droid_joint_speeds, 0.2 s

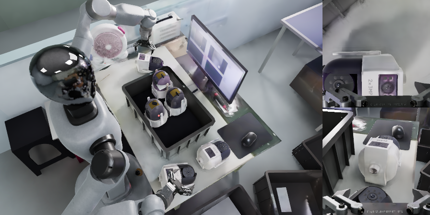R joints -121 74 71 136 20 -33 -38, 297 -331 183, 78 23 -58, 26 -96 -2, 102. L joints 124 46 -41 -67 -24 -35 58, 490 519 188, -11 7 -99, -81 58 13, 101. Camera 32 -534 1346, 26 45 -85, 87 -49 0

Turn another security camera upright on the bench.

[0.00, 0.00, 0.00, 0.00, 0.00, 0.00, 0.00, 0.00, 0.11, -0.01, 0.00, 0.01, 0.07, 0.02, -0.12, 0.00]
